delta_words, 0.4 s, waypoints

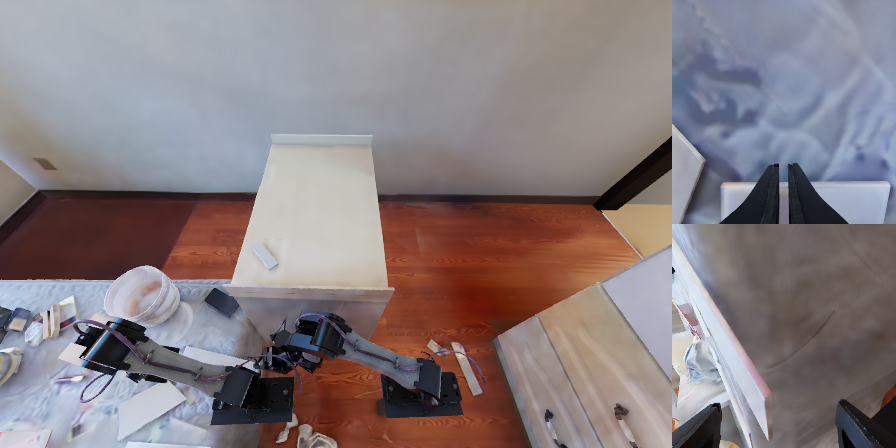R -236 1032 171, -82 55 -19, 56 83 -2, 59. L -559 1027 175, -19 97 15, 13 -12 98, 4. Camera 1046, 2 78 63, 100 -2 0

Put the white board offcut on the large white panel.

R left 44 down 6 near 12 tipnear 2 ccw 4 tipleft 6 close 4 L left 58 up 47 near 97 tipnear 5 ccw 25 tipright 9 open 11
